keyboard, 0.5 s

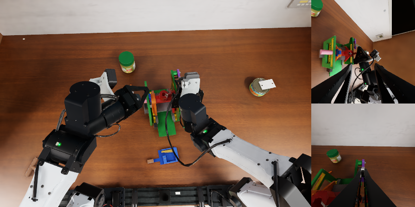R 91 613 319, -10 32 94, 99 4 10, 7. L -44 495 219, 64 44 63, 53 -84 5, 47. Camera 785, -1 93 36, 100 1 0

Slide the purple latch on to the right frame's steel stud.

R> x7
